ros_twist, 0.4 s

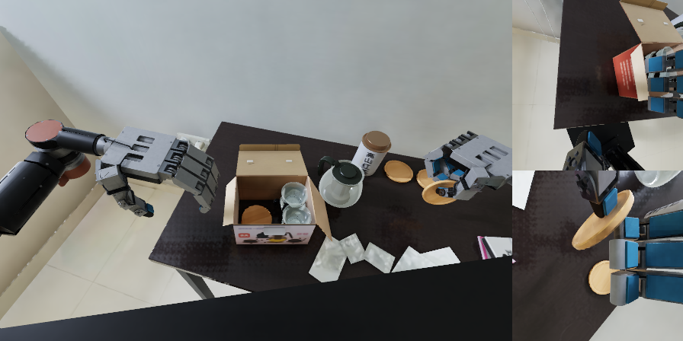R 450 -563 115, -3 -7 -100, -97 24 2, 0, tips -98 -71 132, -83 -86 116, -49 -86 89, -26 -103 87. L 440 156 190, -2 0 -100, 21 -98 0, 96, tips -102 49 143, -130 164 143, -101 180 142, -69 189 140. Base. Head -8 52. Camera 129 -9 682, 61 -8 -79, -13 -99 0

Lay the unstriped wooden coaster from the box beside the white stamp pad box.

right_twist: {linear: {x: -0.124, y: -0.132, z: -0.094}, angular: {x: 0.15, y: 0.29, z: -0.13}}
right_gripper: {position: 0.000}
right_thumb: {thumb_x: 0.000, thumb_y: 0.000, thumb_z: 0.000}
right_index: {index_x: 0.000, index_y: 0.000, index_z: 0.000}
right_middle: {middle_x: 0.000, middle_y: 0.000, middle_z: 0.000}
right_ring: {ring_x: 0.000, ring_y: 0.000, ring_z: 0.000}
left_twist: {linear: {x: 0.000, y: 0.000, z: 0.000}, angular: {x: 0.00, y: 0.00, z: 0.00}}
left_gripper: {position: 0.100}
left_thumb: {thumb_x: 0.000, thumb_y: 0.000, thumb_z: 0.000}
left_index: {index_x: 0.000, index_y: 0.000, index_z: 0.000}
left_middle: {middle_x: 0.000, middle_y: 0.000, middle_z: 0.000}
left_ring: {ring_x: 0.000, ring_y: 0.000, ring_z: 0.000}
cmd_vel: {linear: {x: 0.000, y: 0.000}, angular: {z: -0.014}}
head: {pan: 0.00, tilt: 0.00}
